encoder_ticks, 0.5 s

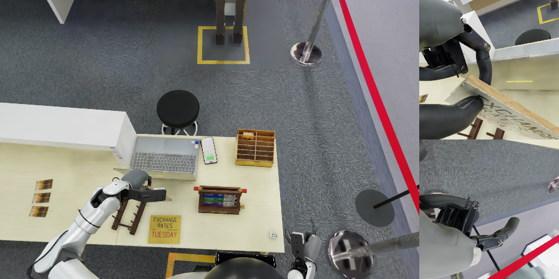R joints 19 -12 7 -95 25 -39 3, 318 -335 170, 89 30 -35, 34 -94 7, 98, tips 83 36 134, 81 157 142, 46 91 76, 21 106 83, 1 113 79. L joints -40 54 -36 -106 -1 -42 25, 405 307 311, -9 -16 -98, -99 10 8, 6, tips 58 -116 86, 55 -127 120, 32 -104 59, 13 -114 66, -8 -116 61. Camera 71 36 1385, 47 3 -88, 6 -100 0
2264,1906,2126,961,2328,1606,2081,98,83,36,134,81,157,142,46,91,76,21,106,83,1,113,79,1593,2666,1637,837,2037,1569,2337,6,58,-116,86,55,-127,120,32,-104,59,13,-114,66,-8,-116,61

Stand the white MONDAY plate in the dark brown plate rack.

2264,1906,2126,961,2328,1606,2081,98,83,36,134,81,157,142,46,91,76,21,106,83,1,113,79,1587,2699,1606,825,1959,1545,2318,0,58,-115,86,55,-127,120,32,-104,59,13,-114,66,-8,-116,61
